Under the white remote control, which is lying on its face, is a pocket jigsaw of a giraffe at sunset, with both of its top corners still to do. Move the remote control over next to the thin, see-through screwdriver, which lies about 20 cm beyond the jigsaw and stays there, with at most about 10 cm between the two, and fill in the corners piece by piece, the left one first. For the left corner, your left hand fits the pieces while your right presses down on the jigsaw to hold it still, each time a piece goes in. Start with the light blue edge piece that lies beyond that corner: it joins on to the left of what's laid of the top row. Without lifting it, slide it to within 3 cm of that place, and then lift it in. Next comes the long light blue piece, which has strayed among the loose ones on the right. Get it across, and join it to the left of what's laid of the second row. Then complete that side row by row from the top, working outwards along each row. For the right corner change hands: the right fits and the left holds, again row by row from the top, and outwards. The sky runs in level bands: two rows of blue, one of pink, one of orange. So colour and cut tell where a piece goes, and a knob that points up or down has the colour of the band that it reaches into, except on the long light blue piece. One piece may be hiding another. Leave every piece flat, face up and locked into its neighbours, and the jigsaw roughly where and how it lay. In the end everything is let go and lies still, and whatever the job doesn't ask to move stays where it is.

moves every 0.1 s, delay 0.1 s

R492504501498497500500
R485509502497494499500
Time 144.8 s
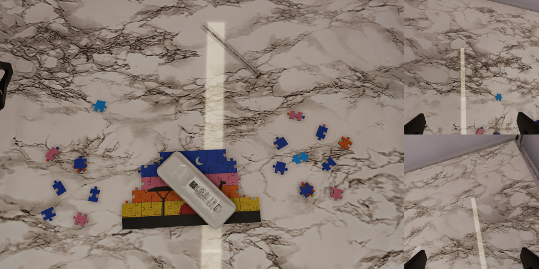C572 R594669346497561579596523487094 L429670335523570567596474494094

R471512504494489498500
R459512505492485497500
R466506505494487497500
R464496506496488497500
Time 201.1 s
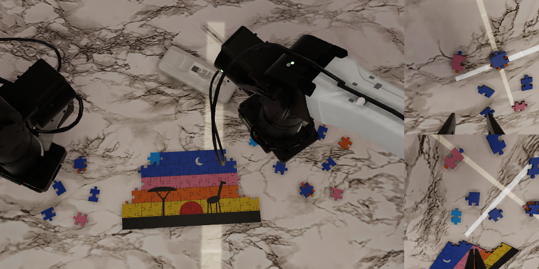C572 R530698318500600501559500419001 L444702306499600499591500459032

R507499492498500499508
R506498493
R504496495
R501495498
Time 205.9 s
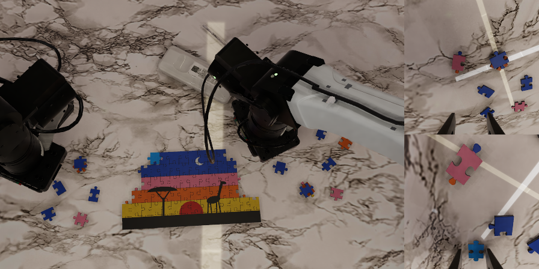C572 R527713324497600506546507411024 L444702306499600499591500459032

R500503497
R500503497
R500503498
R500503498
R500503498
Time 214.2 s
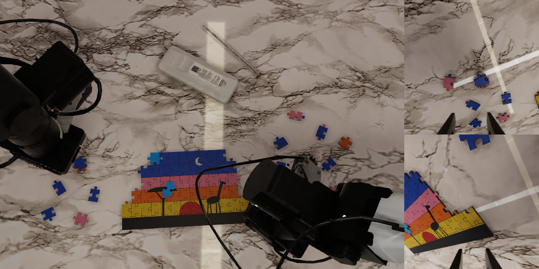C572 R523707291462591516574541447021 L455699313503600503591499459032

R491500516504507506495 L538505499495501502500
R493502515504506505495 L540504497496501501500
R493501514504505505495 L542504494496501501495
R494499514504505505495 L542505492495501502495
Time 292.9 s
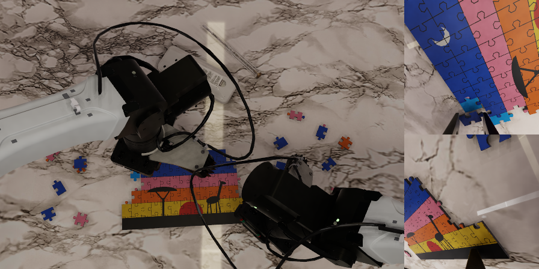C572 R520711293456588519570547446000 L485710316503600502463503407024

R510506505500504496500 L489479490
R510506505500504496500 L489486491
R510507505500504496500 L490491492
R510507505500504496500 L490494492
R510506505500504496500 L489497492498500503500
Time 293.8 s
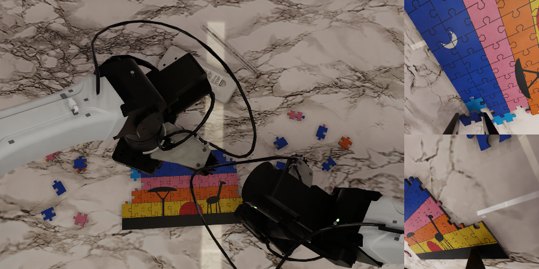C572 R520711293456588519570547446000 L485710317504600503463504407024

R510507505500504496500 L486501491497500505500
R510506505500504496500 L485500490497500505500
R510507505500504496500 L486498489496500505500
R510506505500504496500 L485498489496500505500
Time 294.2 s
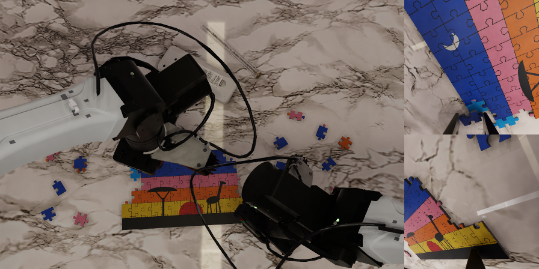C572 R520711293456588519570547446000 L486711317505600504463505407024

R510507505500504496500 L484498489496500506500
R509506505500504496500 L484498489496500506500
R509506505500504496500 L486498490497500505500
R510507505500504496500 L488497491497500504500
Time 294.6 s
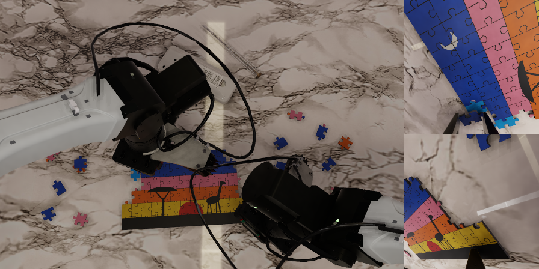C572 R520711293456588519570547446000 L485711316504600502463504407024

R510506505500504496500 L491495493498500503500
R510506505500504496500 L495493497
R510506505500504496500 L496493497
R510507505500504496500 L497494499
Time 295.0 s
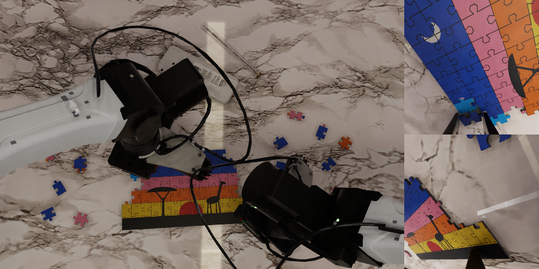C572 R520711293456588519570547446000 L482712314500600500463500407024

R509506505500504496500 L501494501
R509506505500504496500 L502496502
R509506505500504496500 L503499502
R510506505500504496500 L502501502
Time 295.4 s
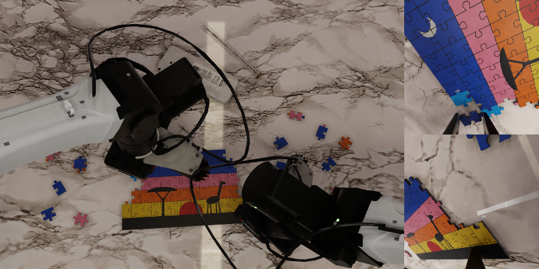C572 R520711293456588519570547446000 L482710314500600500463500407024

R509506505500504496500 L502502502
R509506505500504496500 L502502502
R509506505500504496500 L502501502
R509506505500504496500 L502502502
R509506505500504496500 L502502502
R509506505500504496500 L502501502
R509506505500503496500 L501501501
R509506505500503496500
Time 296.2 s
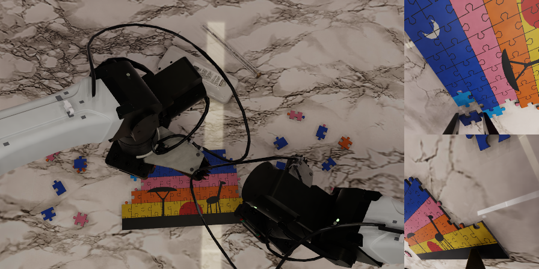C572 R520711293456588519570547446000 L482710314501600501463501407024

R510506505500503496500
R509506505500503496500 L499503500
R509506505500503496500 L499504500
R510506505500503496500 L499505500
R509506505500503496500 L499507499
R509506505500503496500 L498507499
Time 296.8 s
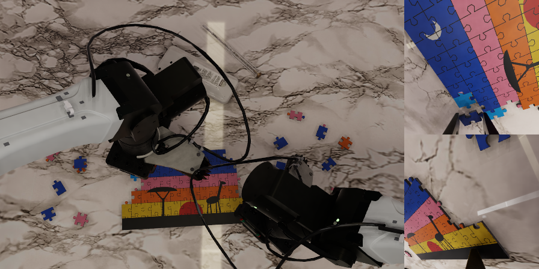C572 R520711293456588519570547446000 L483710315502600501463502407024

R509506505500503496500 L498508499
R509506505500503496500 L498506499
R510506505500503496500 L499505500
R509506505500503496500 L499505499
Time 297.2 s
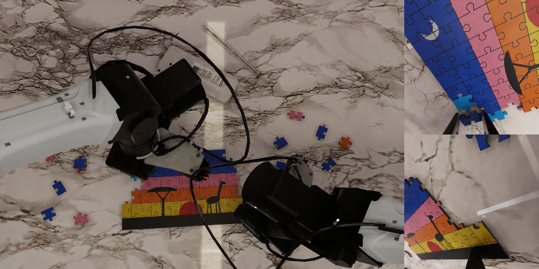C572 R520711293456588519570547446000 L482711315502600501463502407024

R509506505500503496500 L499505499
R509506505500503496500 L499505499
R509506505500503496500 L498505499
R509506505500503496500 L498505499
R509506505500503496500 L498505499
R509506505500503496500 L499504499
R509506505500503496500 L499503500
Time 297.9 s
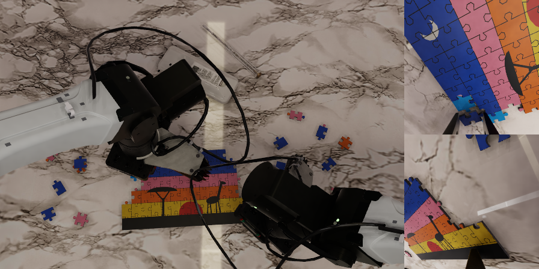C572 R520711293456588519570547446000 L482712314502600501463502407024

R509506505500503496500 L499503500
R509506505500503496500 L499503500
R509506505500503496500
R509506505500503496500
R509506505500503496500
R510506505500503496500 L501501500
R509506505500503496500 L503501499
R509506505500503496500 L503501499
R509506505500503496500 L503501500
R510506505500503496500 L503501500
R510506505500503496500 L503501500
R509506505500503496500 L503501500
R509506505500503496500 L503501500
R509506505500503496500 L503501500
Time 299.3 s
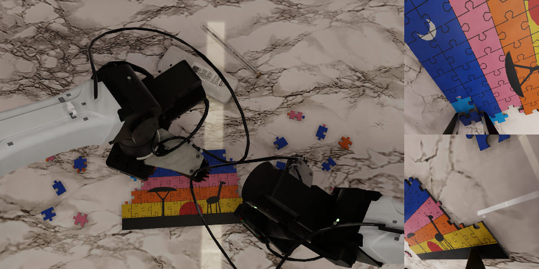C572 R520711293456588519570547446000 L482712314501600501463501407024

R510506505500503496500 L503501500
R509506505500503496500 L503501500
R509506505500503496500 L502501500
R509506505500503496500 L502501500
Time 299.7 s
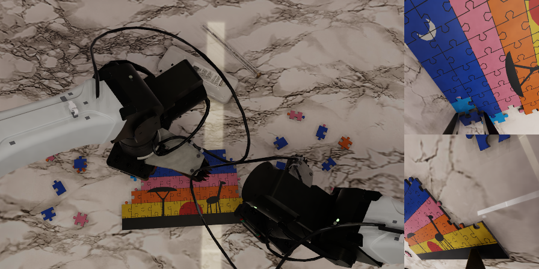C572 R520711293456588519570547446000 L482712314500600500463501407024

R509506505500503496500
R510506505500503496500
R509506505500503496500
R509506505500503496500
R510506505500503496500
R509506505500503496500
R509506505500503496500
R509506505500503496500
R510506505500503496500 L499500501
R509506505500503496500 L497500502
R509506505500503496500 L497500503
R509506505500503496500 L496500503
R509506505500503496500 L496500503
R509506505500503496500 L496500503
R509506505500503496500 L496500503
R509506505500503496500 L497500503
R509506505500503496500 L497500502
R510506505500503496500 L498500501
R509506505500503496500 L498500501
R509506505500503496500 L498500501
R509506505500503496500 L498500501
R509506505500503496500 L498500501
R509506505500503496500 L498500501
R509506505500503496500 L498500501
R510506505500503496500 L498500501
R509506505500503496500 L498500501
R509506505500503496500 L498500501
R510506505500503496500 L498500501
R509506505500503496500 L498500501
R509506505500503496500 L500500500
R510506505500503496500 L501500499
R509506505500503496500 L501498499
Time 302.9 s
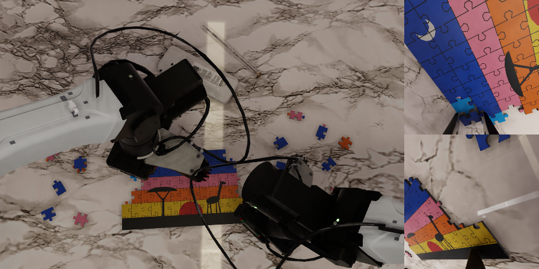C572 R520711293456588519570547446000 L482712314501600500463500407024

R509506505500503496500 L501496499
R510506505500503496500 L501496499
R509506505500503496500 L501497499
R509506505500503496500 L501485499
R510506505500503496500 L501474499
R509506505500503496500 L500466497
R509506505500503496500 L499457496
R509506505500503496500 L501468497
R509506505500503496500 L503476498
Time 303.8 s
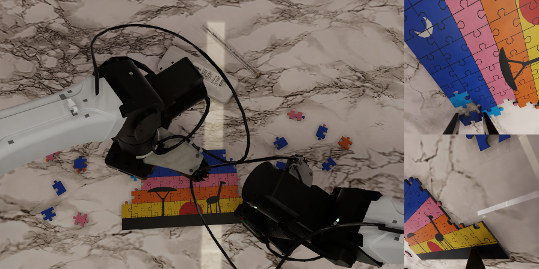C572 R520711293456588519570547446000 L481710314498600498463498407024

R510506505500503496500 L505483500503500497500
R510506505500503496500 L505487501503500497500
R510506505500503496500 L506490501503500497500
R509506505500503496500 L505493501502501498500
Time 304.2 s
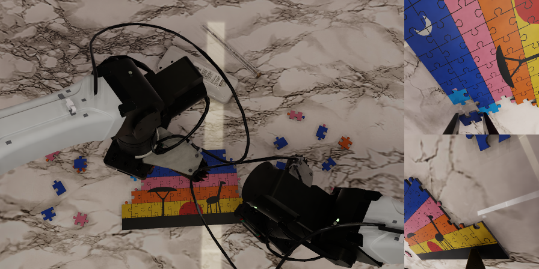C572 R520711293456588519570547446000 L482710314499600499463498407024

R509506505500503496500 L504495501
R510506505500503496500 L504495500
R509506505500503496500 L502498500
R509506505500503496500 L501500500
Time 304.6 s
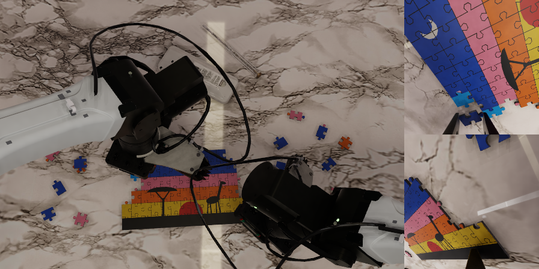C572 R520711293456588519570547446000 L482710314500600500463500407024

R510506505500503496500
R509506505500503496500 L501498500
R510506505500503495500 L501497500
R509506505500503496500 L500497499
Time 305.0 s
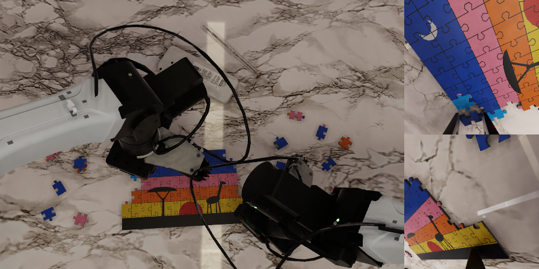C572 R520711293456588519570547446000 L482711315501600500462500407024

R510506505500503496500 L500497499
R509506505500503496500 L500496499
R509506505500503496500 L500496499
R510506505500503496500 L500496499
R509506505500503496500 L500496499
R509506505500503496500 L500496499
R509506505500503496500 L500496499
R509506505500503496500 L501496500
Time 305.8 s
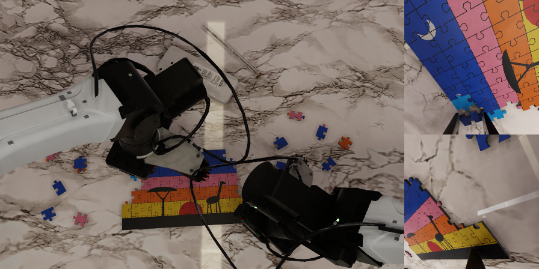C572 R520711293456588519570547446000 L482711314500600500462500407024

R510506505500503496500 L502497500
R510506505500503496500 L503497501
R509506505500503496500 L503497501
R509506505500503496500 L503497501
